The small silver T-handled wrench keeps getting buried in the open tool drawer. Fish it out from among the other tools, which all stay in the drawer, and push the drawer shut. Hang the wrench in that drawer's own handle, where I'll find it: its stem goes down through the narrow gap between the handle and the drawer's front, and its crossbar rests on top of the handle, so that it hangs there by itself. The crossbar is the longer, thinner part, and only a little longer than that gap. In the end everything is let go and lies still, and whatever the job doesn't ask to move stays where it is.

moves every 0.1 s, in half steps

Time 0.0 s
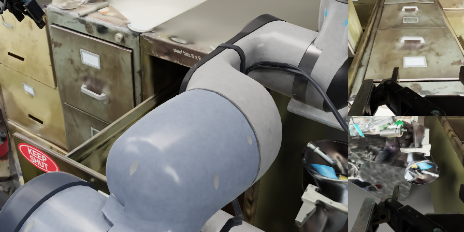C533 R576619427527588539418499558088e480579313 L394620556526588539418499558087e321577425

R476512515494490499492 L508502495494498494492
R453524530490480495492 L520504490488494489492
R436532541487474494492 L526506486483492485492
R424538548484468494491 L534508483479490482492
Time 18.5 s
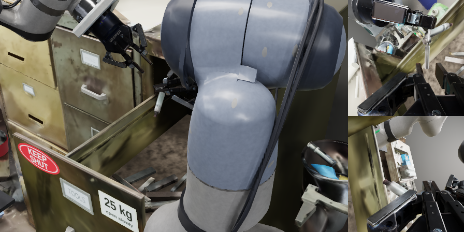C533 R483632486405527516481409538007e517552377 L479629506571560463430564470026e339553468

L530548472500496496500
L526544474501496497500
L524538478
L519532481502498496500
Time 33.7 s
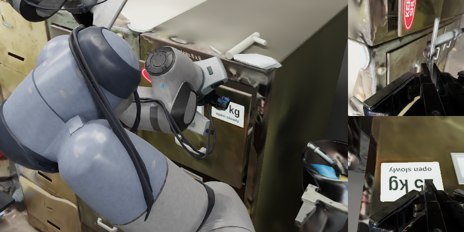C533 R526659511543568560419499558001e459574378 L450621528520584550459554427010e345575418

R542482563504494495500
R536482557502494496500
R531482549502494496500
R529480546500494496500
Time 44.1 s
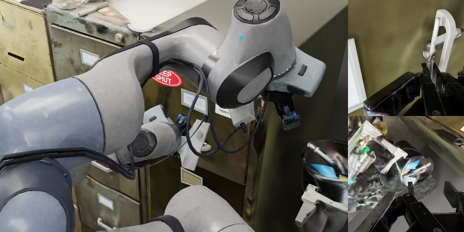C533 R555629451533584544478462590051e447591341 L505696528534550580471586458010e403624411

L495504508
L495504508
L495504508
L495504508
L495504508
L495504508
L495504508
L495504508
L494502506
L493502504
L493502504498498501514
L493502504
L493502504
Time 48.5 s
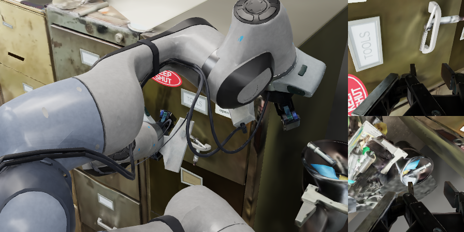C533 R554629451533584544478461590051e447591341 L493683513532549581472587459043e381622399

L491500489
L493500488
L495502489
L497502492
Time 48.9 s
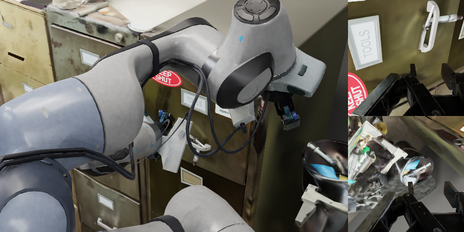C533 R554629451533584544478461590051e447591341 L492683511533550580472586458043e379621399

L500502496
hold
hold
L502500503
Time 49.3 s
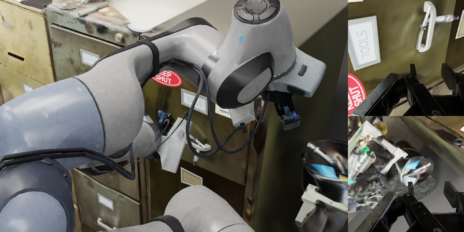C533 R554629451533584544478461590051e447591341 L492683511533551580471585457043e379620399

L502500503
L503500505
L504500502
L504500502
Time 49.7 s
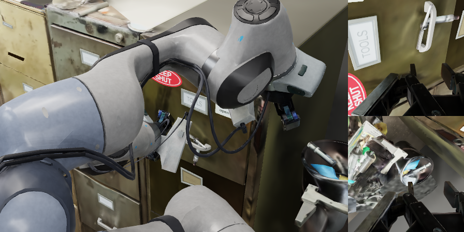C533 R554629451533584544478461590051e447591341 L492683511533551580471585457043e379620399

L502500503
L502500503
L502500503
L502500503
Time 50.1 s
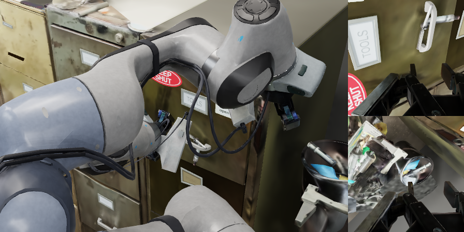C533 R555629451533584544478461590051e447591341 L492683511533551580471586457043e379620399

hold
hold
hold
hold
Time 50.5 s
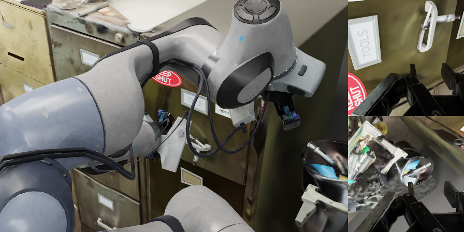C533 R555629451533584544478461590051e447591341 L492683511533551580471586457043e380620399

done
